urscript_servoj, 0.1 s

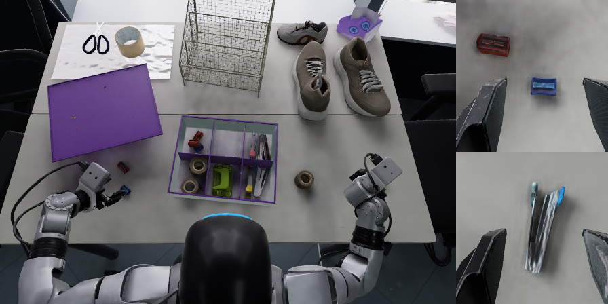R joints -19 -48 -23 -2 91 48 -72, 276 -395 58, 43 -56 -71, -80 -59 -2, 54. L joints 15 80 15 2 -51 22 -47, 251 300 61, 56 -42 -72, -59 -81 2, 53. Camera -2 7 851, 41 -1 -91, 1 -100 1
servoj([-0.3234, -0.8295, -0.3962, -0.0364, 1.5855, 0.8388, -1.2545]) # right
rq_move(84) # right
servoj([0.2539, 1.3904, 0.2552, 0.0369, -0.8818, 0.3754, -0.8166]) # left
rq_move(87) # left

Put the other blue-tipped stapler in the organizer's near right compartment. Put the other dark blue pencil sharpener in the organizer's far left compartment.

servoj([-0.4775, -0.7665, -0.2991, 0.2058, 1.4576, 0.7298, -1.2547]) # right
rq_move(81) # right
servoj([0.0822, 1.3009, 0.0395, 0.1603, -0.7641, 0.2549, -0.8453]) # left
rq_move(85) # left
